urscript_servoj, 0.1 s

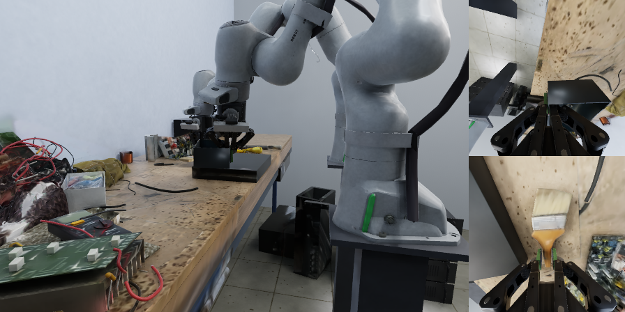R joints 18 31 -9 -118 7 149 -73, 587 -236 34, 2 -1 -100, 98 -19 2, 26. L joints 20 -16 -48 -164 -62 155 -79, 347 175 112, 12 -25 -96, 95 32 3, 3. Camera 98 987 275, 27 -94 -19, -96 -28 0
servoj([0.3204, 0.5345, -0.1585, -2.0581, 0.1171, 2.5966, -1.2816]) # right
rq_move(180) # right
servoj([0.3508, -0.2797, -0.8437, -2.8630, -1.0821, 2.7040, -1.3834]) # left
rq_move(247) # left

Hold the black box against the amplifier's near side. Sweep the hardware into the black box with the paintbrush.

servoj([0.2870, 0.5832, -0.1221, -2.0242, 0.1645, 2.6092, -1.3041]) # right
rq_move(254) # right
servoj([0.4519, -0.0617, -0.8229, -2.8098, -1.0562, 2.8329, -1.3083]) # left
rq_move(255) # left
